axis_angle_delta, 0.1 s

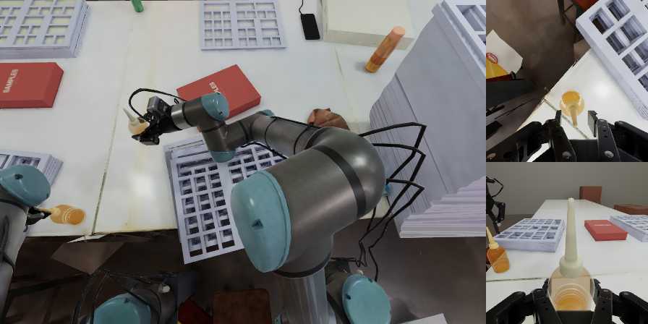R 527 311 165, 9 88 -47, 99 -11 0, 60. L 284 555 161, -1 0 -100, 76 65 -1, 44. Camera 133 19 804, 37 -6 -93, -7 -100 4

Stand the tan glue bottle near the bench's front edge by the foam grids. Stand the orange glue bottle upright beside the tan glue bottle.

right position: -5.8 11.4 -1.8; rotation: 0.00 -0.01 1.00 16.0; gripper: 2.1
left position: 1.8 1.2 6.3; rotation: 0.08 -0.21 -0.98 1.7; gripper: 4.4
